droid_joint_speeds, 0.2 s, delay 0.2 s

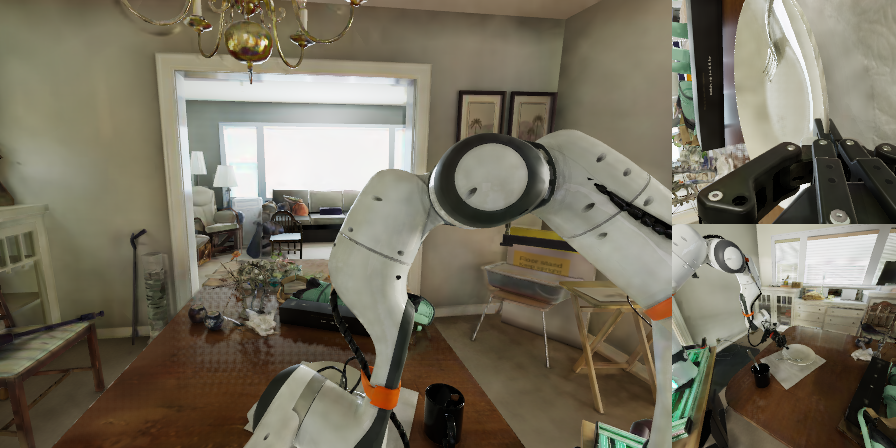R joints 15 48 13 -110 -86 108 65, 574 67 44, 39 -79 -47, -23 41 -88, 3. Camera 159 543 592, 60 -78 -18, -79 -61 1

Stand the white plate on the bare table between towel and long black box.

[0.01, 0.00, -0.01, 0.00, -0.01, 0.02, 0.03, 1.00]
